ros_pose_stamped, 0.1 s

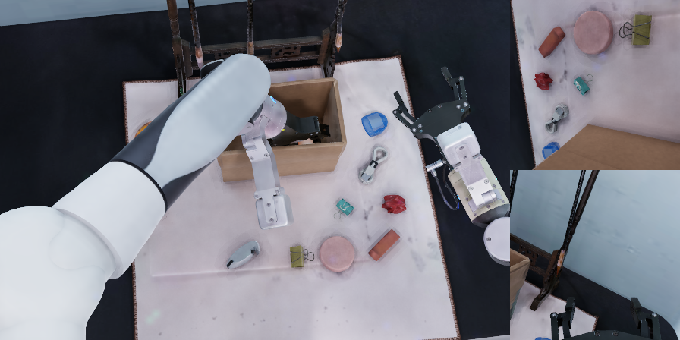R 604 -225 147, 95 31 -3, 30 -88 38, 69. L 561 -49 70, 12 -45 -88, -4 89 -46, 27. Camera 170 48 999, 35 -1 -94, -4 -100 0
right_pose: {position: {x: 0.6040, y: -0.2246, z: 0.1469}, orientation: {x: 0.673, y: 0.248, z: 0.697, w: 0.028}}
right_gripper: {position: 0.0694}
left_pose: {position: {x: 0.5613, y: -0.0485, z: 0.0702}, orientation: {x: -0.032, y: 0.969, z: -0.236, w: 0.056}}
left_gripper: {position: 0.0266}

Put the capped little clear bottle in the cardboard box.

left_pose: {position: {x: 0.5601, y: -0.0495, z: 0.0594}, orientation: {x: -0.032, y: 0.970, z: -0.237, w: 0.055}}
left_gripper: {position: 0.0000}
